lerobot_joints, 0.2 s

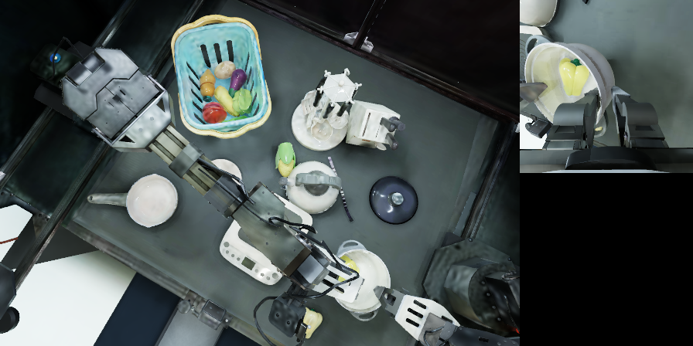R joints 44 -34 60 -26 46 -29, -101 -265 99, -1 44 -90, 0 -90 -44, 11. L joints -12 40 -34 8 55 73, -107 -157 108, 1 -46 -89, 1 -89 46, 11. Camera -117 0 707, 18 9 -98, 47 -88 1
{"right_j1.pos": 44.4, "right_j2.pos": -34.2, "right_j3.pos": 60.5, "right_j4.pos": -25.6, "right_j5.pos": 45.9, "right_j6.pos": -29.2, "right_grip.pos": 17, "left_j1.pos": -12.3, "left_j2.pos": 40.4, "left_j3.pos": -33.7, "left_j4.pos": 7.6, "left_j5.pos": 55.4, "left_j6.pos": 73.0, "left_grip.pos": 17}

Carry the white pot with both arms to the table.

{"right_j1.pos": 49.4, "right_j2.pos": -31.8, "right_j3.pos": 64.6, "right_j4.pos": -31.0, "right_j5.pos": 42.6, "right_j6.pos": -18.8, "right_grip.pos": 0, "left_j1.pos": -11.5, "left_j2.pos": 44.7, "left_j3.pos": -37.2, "left_j4.pos": 6.9, "left_j5.pos": 54.9, "left_j6.pos": 74.3, "left_grip.pos": 0}
